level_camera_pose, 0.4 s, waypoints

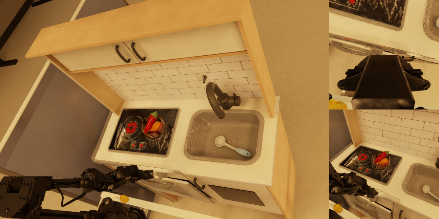R -426 701 300, 21 89 40, 98 -19 -8, 35. Camera 813, -38 74 56, 89 46 0
R394675325521589540598481492035

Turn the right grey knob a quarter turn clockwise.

R386690326559577523580441492046
